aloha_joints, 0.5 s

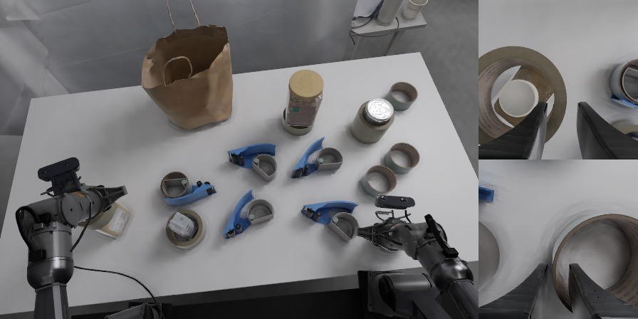R joints 11 57 -13 -6 42 14, 131 -323 42, 20 -7 -98, -26 -97 2, 17. L joints 11 65 -58 0 60 -3, 266 347 210, 42 10 -90, 24 -97 0, 22. Camera 15 14 871, 42 1 -91, -11 -99 -6
[0.196, 1.141, -1.004, -0.005, 1.055, -0.060, 0.21, 0.195, 0.994, -0.234, -0.111, 0.737, 0.252, 0.16]

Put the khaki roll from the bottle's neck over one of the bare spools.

[0.195, 1.196, -0.885, -0.005, 0.889, -0.058, 0.21, 0.193, 0.927, -0.466, -0.093, 0.981, 0.212, 0.55]
